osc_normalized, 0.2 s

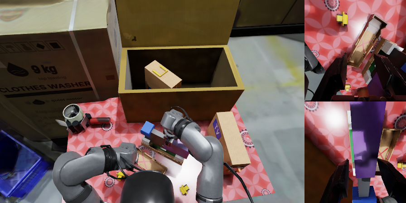R 301 -72 156, -2 0 -100, -87 49 2, 48. L 210 88 163, 14 4 -99, 99 -11 13, 45. Camera 3 0 899, 55 1 -83, 0 -100 0

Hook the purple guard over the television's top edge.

[-0.002, -0.001, -0.002, -0.001, -0.013, 0.009, 0.83, 0.000, 0.000, 0.000, 0.000, 0.000, 0.000, -0.16]
